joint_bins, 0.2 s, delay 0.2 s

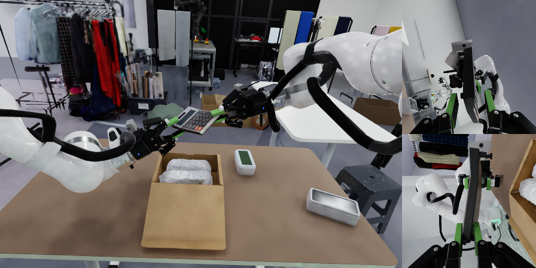R joints 8 16 1 -100 74 87 -29, 531 -53 301, -33 92 -21, 11 -19 -98, 20. L joints -127 -34 112 -134 -115 108 80, 542 65 253, 33 -86 40, -16 37 92, 45. Camera -104 6 588, 87 -2 -48, 0 -100 5

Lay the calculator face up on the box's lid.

128 128 128 128 128 128 128 1 129 128 128 127 128 128 128 0
